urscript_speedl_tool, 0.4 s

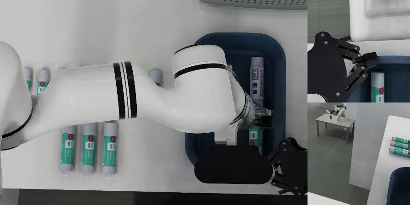R 80 840 33, -81 57 -14, -27 -14 95, 2. L 62 839 112, 22 97 -1, -97 22 5, 30. Camera 903, -11 98 18, 99 12 0

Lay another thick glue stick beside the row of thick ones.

speedl(in_tool([0.000, 0.000, 0.000, 0.00, 0.00, 0.00]), a=5) # right
rq_move(255) # right
speedl(in_tool([0.001, -0.006, 0.023, 0.00, 0.00, 0.00]), a=5) # left
rq_move(137) # left
